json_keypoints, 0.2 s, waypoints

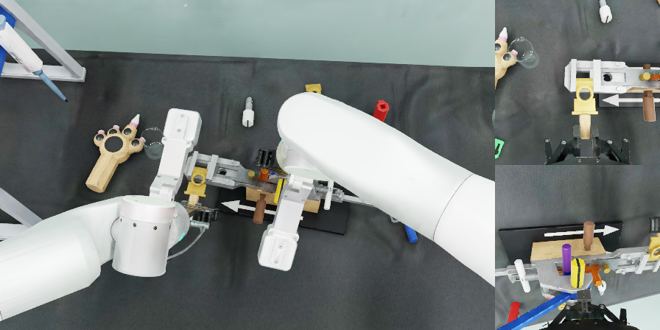R 549 26 128, 30 12 -95, 8 98 16, 0. L 495 161 82, 50 -7 -86, -12 -99 1, 14. Camera 141 45 955, 45 4 -89, 8 -100 0
{"right": {"points": [513.4, 10.6, 241.8, 548.4, 15.7, 126.7, 550.1, 35.4, 129.9]}, "left": {"points": [435.2, 169.6, 185.1, 493.3, 144.3, 81.8, 497.2, 177.7, 81.4]}}

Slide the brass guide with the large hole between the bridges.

{"right": {"points": [512.1, 11.5, 238.3, 546.5, 16.6, 123.0, 548.1, 36.3, 126.1]}, "left": {"points": [437.2, 173.4, 187.2, 493.0, 147.3, 82.9, 497.6, 179.0, 82.4]}}
